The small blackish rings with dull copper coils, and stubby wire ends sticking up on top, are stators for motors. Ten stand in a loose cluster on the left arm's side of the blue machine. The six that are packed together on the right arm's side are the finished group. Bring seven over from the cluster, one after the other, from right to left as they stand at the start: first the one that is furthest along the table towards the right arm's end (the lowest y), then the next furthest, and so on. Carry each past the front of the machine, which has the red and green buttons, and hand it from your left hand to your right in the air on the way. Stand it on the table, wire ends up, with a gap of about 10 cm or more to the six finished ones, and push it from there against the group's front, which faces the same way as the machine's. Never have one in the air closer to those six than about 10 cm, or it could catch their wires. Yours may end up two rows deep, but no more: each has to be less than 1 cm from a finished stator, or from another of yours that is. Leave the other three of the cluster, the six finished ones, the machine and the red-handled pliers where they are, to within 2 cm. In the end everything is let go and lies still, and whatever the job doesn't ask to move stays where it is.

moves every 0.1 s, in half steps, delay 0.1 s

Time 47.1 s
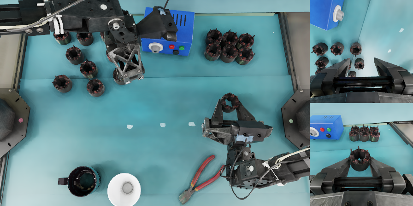C574 R554658296510528596599501490043 L480643317503600500533499406063

R558530501497522495490 L466534515
R542534500499520496490 L476538511
R532536504500518494490 L483534507
R528534504500516492490 L486532504
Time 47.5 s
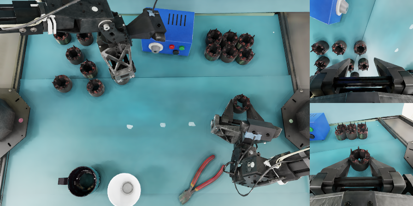C574 R561661296519529594598501480043 L476647320504600500533499406063

R522530503500516494490 L487530502
R516522503499512496490 L489524503
R512520502499510496490 L491524501
R510520501499512496490 L491528501
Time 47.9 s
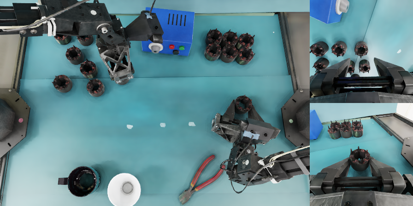C574 R563664296525529592597500474043 L475650320505600500533499406063

R508520500499512496490 L492530500
R508520500501512496490 L492532500
R510518501501510496490 L492526500
R510514503502508494490 L491520501
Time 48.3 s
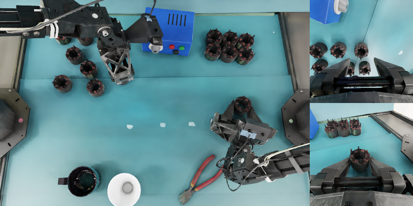C574 R563666296529530591595500469043 L475653320505600500533499406063

R508510502502506494490 L492516500
R510510503502504494490 L492516500
R510510501502504494490 L494514500
R510510501502504494490 L494512500
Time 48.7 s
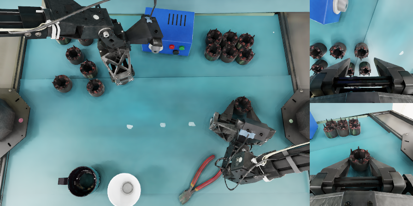C574 R563666296530530591595500468043 L475654320505600500533499406063

R506506502 L496506499
R504504501 L496504499
hold
hold
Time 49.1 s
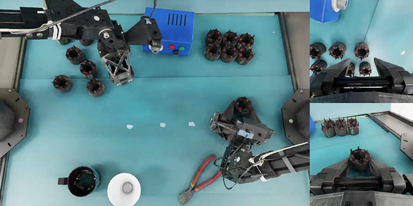C574 R564667296532529590594499467043 L474655320504600500533499406063

hold
hold
R500500500500500500518 L502518499
R500500500499500502518 L502536501
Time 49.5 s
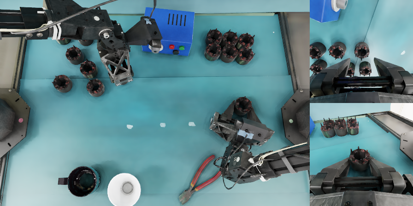C574 R564667296532529590594498467045 L474655320503600500533499406063

R500500500500500500513 L500548500
L502550501
R493498481493500502500 L500540500
R485496460486500504500 L501528498
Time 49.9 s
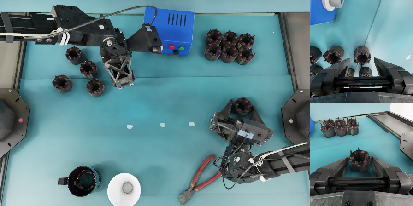C574 R564667296533529590594498466059 L474663321503600500533499406063

R481494452483498507500 L500514500
R481492452481496509500 L501504498
R487494469486498506469
R491496483492498506469
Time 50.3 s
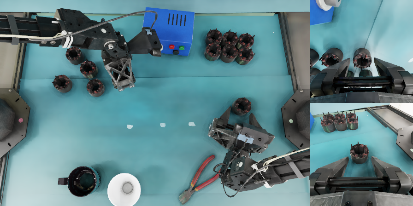C574 R563667290533537587594498466053 L474666321503600500533499406063

R494498492497498503481
R494498492
R496498493
R494498492
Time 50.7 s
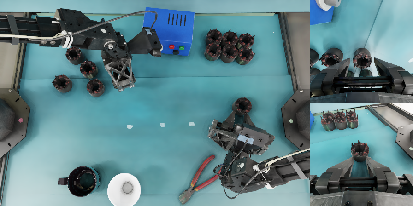C574 R562667289532538587594498466029 L474666321503600500533499406063

R495498494
R501498502 L500500500500500500494
R507500511 L500500500500500500494
R513500519 L500500500500502500491
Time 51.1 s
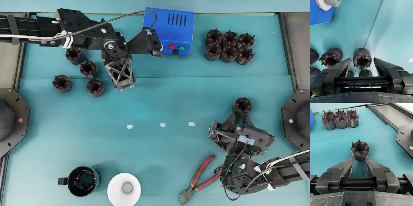C574 R561667288531540586594499467028 L474666321503600500533499406058

R518500524501502498500 L500502500500500500494
R521498540 L500500500500500500464
R525500556 L500500500499500502467
R532498573 L500500500500500500475
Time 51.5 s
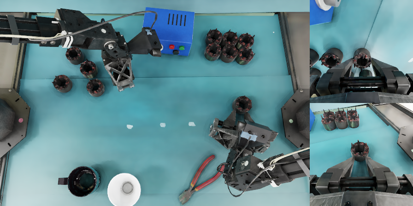C574 R563667291530541586595499468028 L474666320503600500533499406046

R536500582 L502500501500500500475
R538500587 L500492500500500500475
R538500587 L500484500
R541500586 L502468501
